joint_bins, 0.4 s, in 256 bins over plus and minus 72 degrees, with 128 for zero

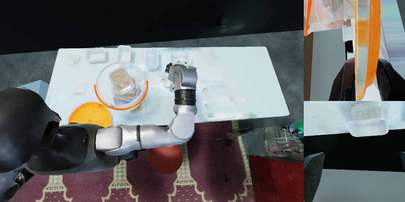R joints -1 -93 -19 8 -69 -61 29, 271 -394 200, 53 -30 -80, 36 93 -11, 81. L joints 38 43 -22 7 94 -13 64, 56 116 30, 68 -72 -12, -8 9 -99, 20. Camera -17 -239 764, 27 -2 -96, -9 -100 0

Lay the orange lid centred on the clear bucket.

128 128 128 128 128 128 128 255 129 131 129 126 126 127 131 0
